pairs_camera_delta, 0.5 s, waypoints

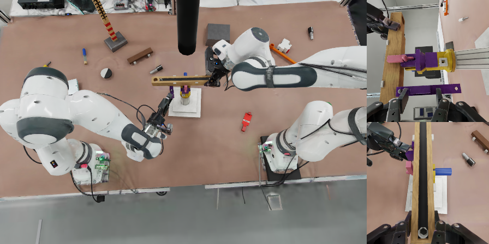R 113 -201 987, -41 27 87, -3 -96 28, 34. L -69 -126 1040, 46 -85 25, -4 26 96, 47. Camera 1164, 0 -29 -96

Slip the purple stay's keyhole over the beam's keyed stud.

R: rotation rx=-0.1 ry=+0.0 rz=+0.1 grip=-34 | L: position x=+7 y=-3 z=-5 rotation rx=-0.1 ry=+2.4 rz=+0.3 grip=+1
